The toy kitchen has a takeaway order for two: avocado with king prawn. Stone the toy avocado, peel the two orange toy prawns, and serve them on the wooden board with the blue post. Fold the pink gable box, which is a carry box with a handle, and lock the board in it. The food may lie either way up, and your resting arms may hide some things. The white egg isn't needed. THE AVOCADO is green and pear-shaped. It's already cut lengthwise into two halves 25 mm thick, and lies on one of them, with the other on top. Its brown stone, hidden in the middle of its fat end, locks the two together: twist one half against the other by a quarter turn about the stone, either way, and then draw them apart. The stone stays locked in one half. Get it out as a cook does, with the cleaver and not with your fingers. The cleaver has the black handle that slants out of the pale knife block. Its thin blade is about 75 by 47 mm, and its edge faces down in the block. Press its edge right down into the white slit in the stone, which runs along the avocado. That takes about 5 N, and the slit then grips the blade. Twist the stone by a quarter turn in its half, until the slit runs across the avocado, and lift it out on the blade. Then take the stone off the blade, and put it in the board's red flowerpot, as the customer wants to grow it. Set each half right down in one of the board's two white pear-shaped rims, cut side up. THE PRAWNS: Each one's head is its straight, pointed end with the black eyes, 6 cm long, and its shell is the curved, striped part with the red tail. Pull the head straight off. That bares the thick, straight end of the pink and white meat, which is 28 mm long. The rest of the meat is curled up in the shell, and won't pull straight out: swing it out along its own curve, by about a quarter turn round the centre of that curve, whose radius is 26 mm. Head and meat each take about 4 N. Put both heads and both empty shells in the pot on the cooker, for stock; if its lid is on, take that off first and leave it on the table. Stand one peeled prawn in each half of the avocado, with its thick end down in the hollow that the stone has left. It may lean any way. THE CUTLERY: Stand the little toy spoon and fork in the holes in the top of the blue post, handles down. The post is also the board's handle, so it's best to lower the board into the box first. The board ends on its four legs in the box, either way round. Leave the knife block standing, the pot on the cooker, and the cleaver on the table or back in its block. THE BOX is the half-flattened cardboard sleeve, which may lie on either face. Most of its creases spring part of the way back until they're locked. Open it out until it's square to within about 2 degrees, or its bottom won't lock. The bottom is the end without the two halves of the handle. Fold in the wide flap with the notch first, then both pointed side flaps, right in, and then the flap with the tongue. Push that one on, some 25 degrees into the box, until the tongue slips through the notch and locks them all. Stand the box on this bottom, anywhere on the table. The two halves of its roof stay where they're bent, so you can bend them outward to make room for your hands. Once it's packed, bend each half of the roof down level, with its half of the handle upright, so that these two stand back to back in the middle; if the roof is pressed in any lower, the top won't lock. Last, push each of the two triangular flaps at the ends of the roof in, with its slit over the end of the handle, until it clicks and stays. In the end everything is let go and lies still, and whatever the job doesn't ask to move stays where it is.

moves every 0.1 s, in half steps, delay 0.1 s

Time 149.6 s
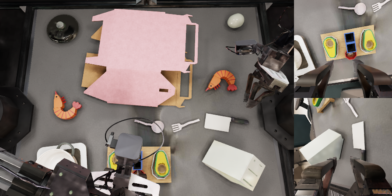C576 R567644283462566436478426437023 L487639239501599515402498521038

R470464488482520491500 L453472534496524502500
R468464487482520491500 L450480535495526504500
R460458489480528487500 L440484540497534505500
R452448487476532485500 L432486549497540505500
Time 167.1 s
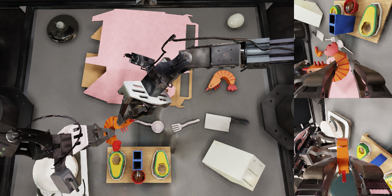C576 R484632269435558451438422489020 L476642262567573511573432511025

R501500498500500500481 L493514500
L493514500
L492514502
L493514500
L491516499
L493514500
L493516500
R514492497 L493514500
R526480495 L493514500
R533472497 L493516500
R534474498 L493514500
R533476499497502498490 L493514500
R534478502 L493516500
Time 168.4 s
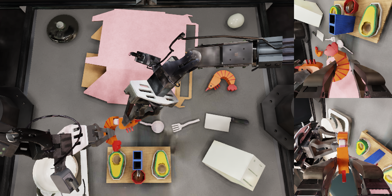C576 R488629268435558450438422489020 L476642262567573511573432511025

R536476503 L493514500
R536476503 L491514499
R542468489504496500490 L471500513497502508490
R551462475508490503490 L452484529497506512490
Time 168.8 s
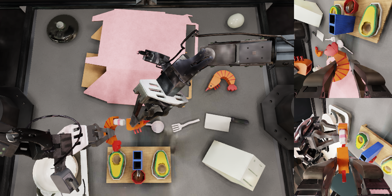C576 R495623267436558450439422487020 L474641263566575510574433509025

R532470452515478507490 L441472541492506514490
R510482435521470508490 L442470544487506513490
R494490426526466511490 L462464547482506510490
R488490424527464514490 L482458548477508507490
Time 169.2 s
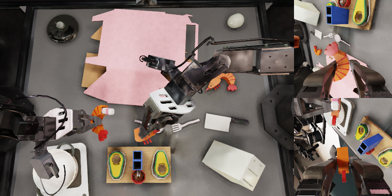C576 R497619256441561447448421467020 L466633272562578503578438504025

R491494454517478511490 L497470528482502503490
R490498456516478508490 L515470526478502498490
R484498454521476511490 L527466524478512494490
R476496443527470514490 L544462539479512489490
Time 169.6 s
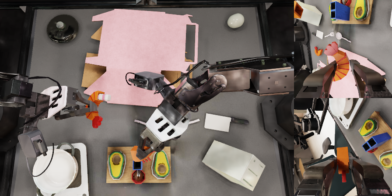C576 R495618247445564446460423450020 L469626279564577492577436504025

R474496439527468517490 L557462538478510486490
R469500448527468517490 L566464529479514485490
R465502455529470518490 L569466526480514483490
R460502459529472518490 L546480517483508489490
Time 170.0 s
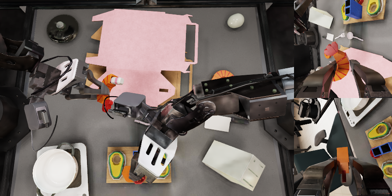C576 R491618238449567446477429433020 L478621285569570482572430501025

R456502461531474519490 L524492503488502497490
R452502463531474519490 L510498492493500500490
R449504468531474522490 L506500490
R446506473531476522490 L505502492
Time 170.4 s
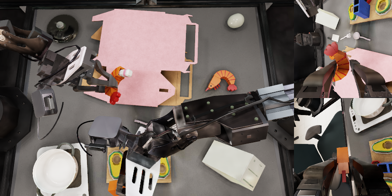C576 R482619231449571452500444417020 L480619287570568479570429503025

R443504479531478522490 L505502492
R439506481531478522490 L504502490
R435506488533480523490 L505502489
R430506495535482524490 L505504492
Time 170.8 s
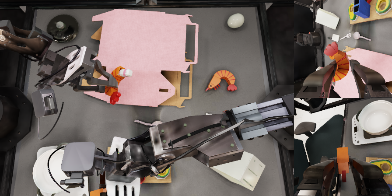C576 R472622228446573459518463409020 L480619287570568479570429503025

R427506500535482524490 L505502489
R422508508535484524490 L504504490
R420510516535488524490 L504504490
R443504512523494516490 L505500492
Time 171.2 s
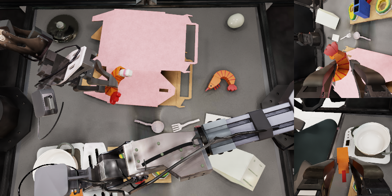C576 R459625229440574469531486406020 L480619287570568479570429503025

R446504523518496516490 L504502490
R438502532520498517490 L504504490
R428504540522500518490 L505502492
R425508550522500518490 L504504490
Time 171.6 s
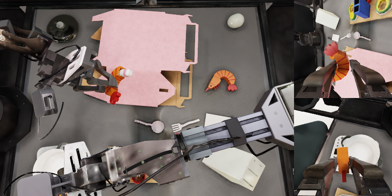C576 R449628232435572476536501407020 L480619287570568479570429503025

R426510555523502519490 L504504490494500501490
R426514558523502519490 L504504490
R443530542517502515490 L504504490
R457544535510502511490 L504504490
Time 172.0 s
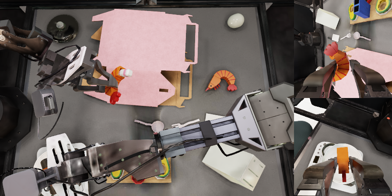C576 R439636239430569485536516408020 L480619287570568479570429503025

R469548528506504509490 L505504489
R480546521503504507490 L504502490
R489536514500504504490 L504504490494500501490
R495534511 L504504490
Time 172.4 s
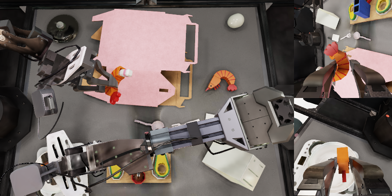C576 R436644241428568486536520409020 L480619287570568479570429503025

R497530512 L504504490
R498516511 L504502490
R500512512 L504504490
R500512512 L505504489
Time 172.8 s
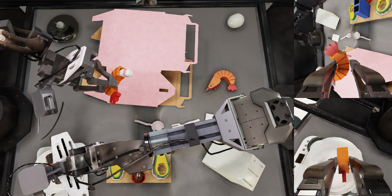C576 R436649240428568486536520409020 L480619287570568479570429503025

R499510513497506501490 L504504490
R497510512 L504504490494500501490
R498512511 L504502490
R497508512 L504504490
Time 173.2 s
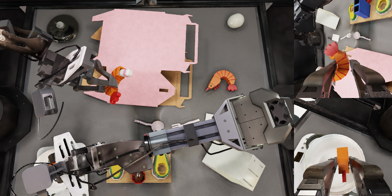C576 R436652241428568487536520409020 L480619287570568479570429503025

R498506511 L504504490
R497500512 L505504489494500501490
R497496512 L505504489
R498492511 L505504489
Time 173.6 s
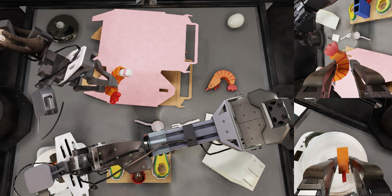C576 R436654241428568487536520409020 L480619287570568480570429503024

R498492511 L505502489
R497490512 L504504490
R498490511 L504502490
R498490511 L503504488
R498492511 L504504490
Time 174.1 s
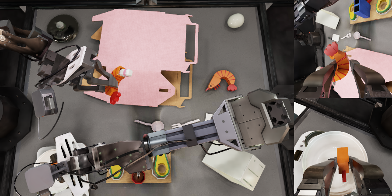C576 R436654241428568487535519408020 L480619287570568480570429503024

R496490510 L505504489
R497488508 L505504489
R499488506 L504504490494500501490
R499488506 L505502489
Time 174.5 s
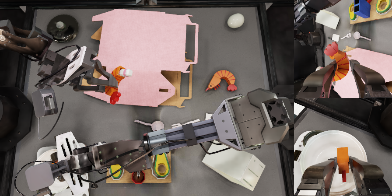C576 R435654242428568487534519408020 L480619287570568479570429503024

R498488503 L503504488494500501490
R497488505 L504502490
R498488503 L504504490
R498490503 L503504488494502501490
R498488503 L502504489
R498488503 L504504490
R499484502 L504504490
R499488502 L504502490
R499490502 L504504490
R498488503 L504506490
R499486502 L504504490
R499488502 L504502493
R499488502 L503504492
R498486503 L505502492
R499486502 L504504490
R499486502 L504504493
R498486503 L503506492
R499488502 L504504490
R499486502 L504504490
R499486502 L504504490
R499486502499500502514 L503504492
R499488502499500502512 L505502492
R499488502499500502510 L504504490
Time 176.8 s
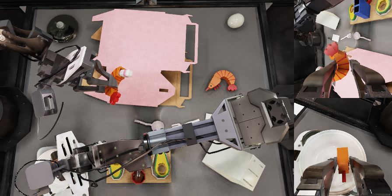C576 R435655242428568487534519408030 L480619287570568479570429503024

R498486499 L504504490
R498486499 L503504492
R497486501 L504504490
R499486502 L504502493
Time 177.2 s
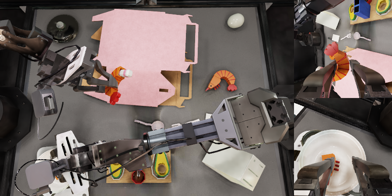C576 R435655242428568487534519408030 L480619287570568479570429503024

R499488497 L504504493
R497436498499498506500 L503504492
R495388490499496509500 L504504490
R508360486502494508500 L505502492
R524356484504492509500 L505502492
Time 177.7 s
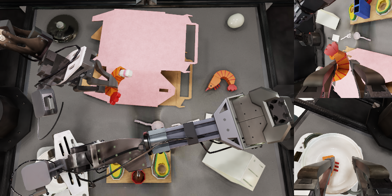C576 R436646242428568487535519408030 L480619287570568479570429503024

R550386477506488509500 L504504490
R568418467509486508500 L504504490
R577438463512484507500 L504504493
R555458473508488505500 L504504490
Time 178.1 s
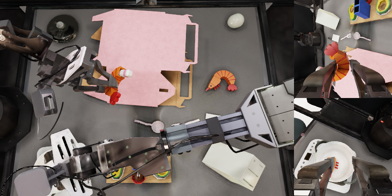C576 R446631239426566485540525412030 L480619287570568479570429503024

R555458480510486506500 L504504490
R563458485512484507500 L504504490
R575448485512482507500 L503504492
R554458484507488507500 L504504490
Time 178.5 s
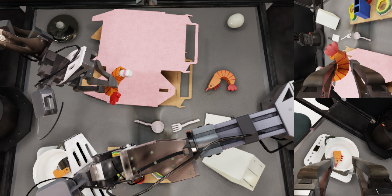C576 R456626238426565484546531417030 L480619287570568479570429504024

R555464492510486506500 L503504492
R562466506513484506500 L504502493
R572458516515482507500 L503504492
R550470510508488505500 L503504492
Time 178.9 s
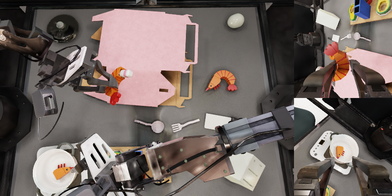C576 R466620238425564482552539424030 L480619287570568479570429504024

R549474519508488505500 L503502492
R555476529513484506500 L503504492
R564468537515480507500 L503502492
R544478532510488504500 L504502493
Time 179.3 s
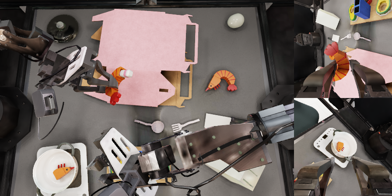C576 R476615242425563479558547434030 L480619287570568479570429504024

R541484537508490503500 L503504492
R547486541511486502500 L503502492
R556478551514484504500 L501502494
R537486542508490503500 L503500495
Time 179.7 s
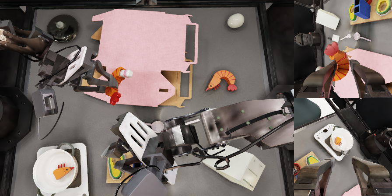C576 R485609251424561477562555444030 L480619287570568479570429504024

R535492543507490500500 L504502493
R537492554509486501500 L503502492
R543492564511484502500 L501502494
R531498549507490500500 L503502495
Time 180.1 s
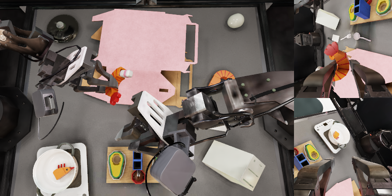C576 R492605260424560475564562454030 L480619287570568479570429504024

R526502549506492499500 L503502492
R528502553507488500500 L503500495
R528500572509486501500 L503502492
R520506555504492498500 L501502494
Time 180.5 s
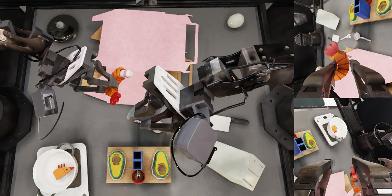C576 R496603271424560474565567464030 L480619287570568479570429504024

R511508554502492497500 L503502492
R508510559504488498500 L501502494
R507506575506488499500 L501502494
R503502560502494501500 L503500492
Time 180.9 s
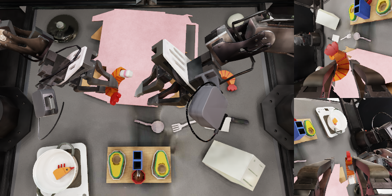C576 R499603282426561472567569472030 L480619287570568479570429504024

R497506557502492501500 L503502492
R495508561504488500500 L501502494
R496514578504488500500 L501502494
R495512558501494498500 L501502494
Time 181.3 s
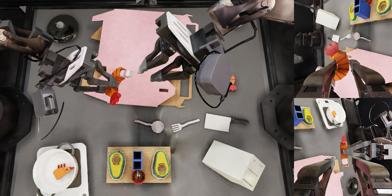C576 R500602292426560471567572480030 L480619287570568479570429504024

R474526526498496499500 L501502494
R456540499497494498500 L503502492
R450546493497494498500 L503502492
R462534488497494498500 L503502492
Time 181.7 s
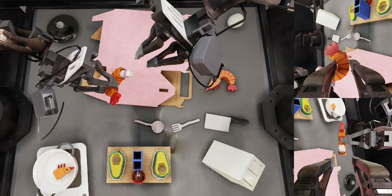C576 R496606297426560470567572481030 L480619287570568478570429504024

R469528485 L501504494
R471528482 L503502492
R471526482 L503502495
R476522485 L501502494
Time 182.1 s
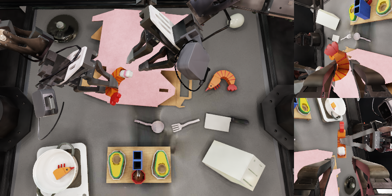C576 R493609296426560470567572482030 L480619287570568478570429504024

R478520486 L503502492
R478522486 L503504492
R477522484 L501502494
R477522484 L501502494
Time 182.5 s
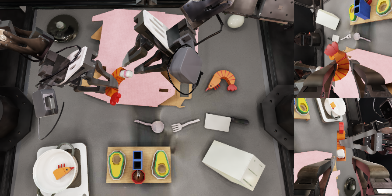C576 R490611295426560470567572482030 L480619287570568478570429504024

R481520486 L501502494
R485516486 L503500495
R489510488 L503502495
R491510492 L501502494
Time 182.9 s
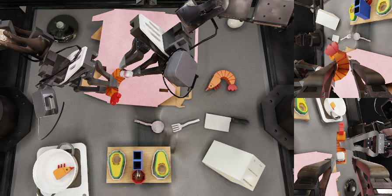C576 R489612294426560470567572482030 L480619287570568478570429504024

R492512490 L503500495
R491512492 L503500495
R491512492 L501502494
R492512490 L501502494
R492514490 L501502494
R492512490 L503500495
R492514490 L501502494
R492510490 L503502492
R492512490 L503502495
R492512490 L503500495
R492512490 L501500494
R492510490 L501500494
R492514490 L501502494
R492514490 L501500494
R492512490 L501502494
R492512490 L501502494
R492512490 L501502494
R492512490 L501502494
R492512490 L503502492
R492514490 L501500494
R491512492 L501502494
R491512492 L501502494
R492514490 L501502494
R492512490 L501502494
R492514490 L503500495
R492510490 L501502494
R492512490 L501502494
R494510491 L501502494
R494506494 L501502494
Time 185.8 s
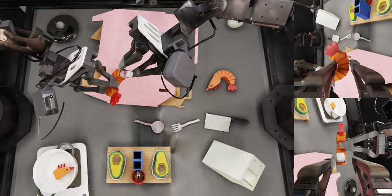C576 R488612294427560469567572482030 L480619287570568478570429504024

R494506494 L501502494
R496508495 L501502494
R495508492 L501502494
R494506494 L502502497
R495508492 L502502497
R496508495
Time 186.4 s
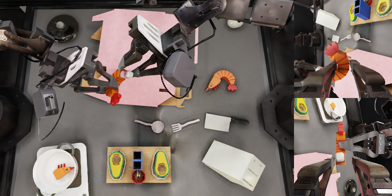C576 R488612294426560469567572482030 L481620286570568478571429505024

R495508492
R496508495
R498512492
R502518489495498497500
R504522486493500496500
R506522487494498494500
R504516490
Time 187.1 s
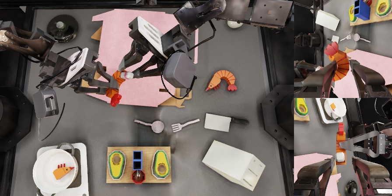C576 R489613293427560468567572481030 L481620286570568478571429504024

R503514492
R501512494
R501512491
R501514494
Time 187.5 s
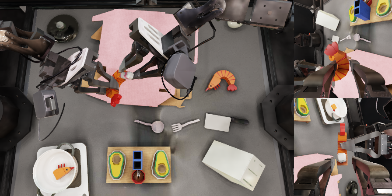C576 R489613293427560468567571481030 L481620286570568478571429504024

R500512496
R501512491
R500514496
R500514493
R500514493
R501514494
R500512493
R501512494
R501512494
R501514494
R500514493
R501512494
R500514493
R501512491
R501512494
R500512493
R500512493
R501512494497500498470
R500512493497500498470
R501512494497500498483
R501514494498498496486
